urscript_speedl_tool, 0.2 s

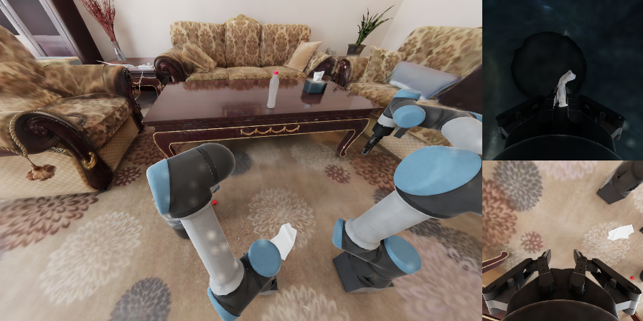R 690 499 642, 1 100 0, -80 1 -60, 51. L -294 900 433, 13 98 -18, 96 -17 -24, 16. Camera 972, 1 68 74, 100 -1 0

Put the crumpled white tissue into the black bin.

speedl(in_tool([0.000, 0.000, 0.000, 0.00, 0.00, 0.00]), a=5) # right
rq_move(103) # right
speedl(in_tool([-0.002, 0.001, 0.005, 0.00, 0.00, 0.00]), a=5) # left
rq_move(135) # left
